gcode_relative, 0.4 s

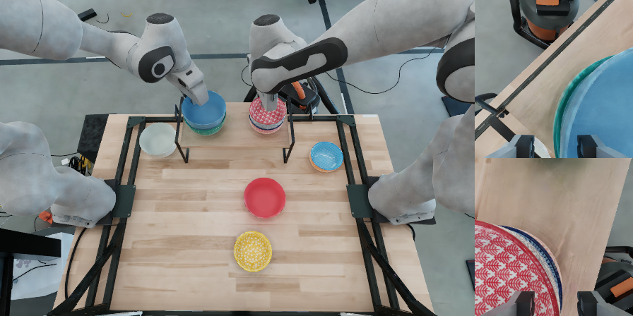R 320 -78 222, -12 -3 -99, 96 24 -12, 33. L 320 178 237, -9 -8 -99, -71 -69 12, 34. Camera -244 2 920, 43 1 -90, -1 -100 -2

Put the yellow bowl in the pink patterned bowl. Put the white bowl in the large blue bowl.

T1 G91 G1 X-24.4 Y14.9 Z55.5 A0.2 B0.5 C0.8 S38.7
T2 G91 G1 X6.0 Y6.1 Z51.8 A-0.1 B0.3 C0.0 S38.7
